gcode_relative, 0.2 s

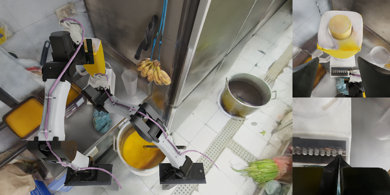R 405 171 95, 81 1 -58, 2 -100 2, 0. L 439 227 392, 91 1 -42, -1 -100 -4, 77. Camera -130 -43 963, 51 -1 -86, -2 -100 0

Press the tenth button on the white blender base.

T1 G91 G1 X0.4 Y-0.2 Z-0.7
T2 G91 G1 X-5.7 Y-0.1 Z3.9 A-0.1 B-0.3 C0.0 S77.3
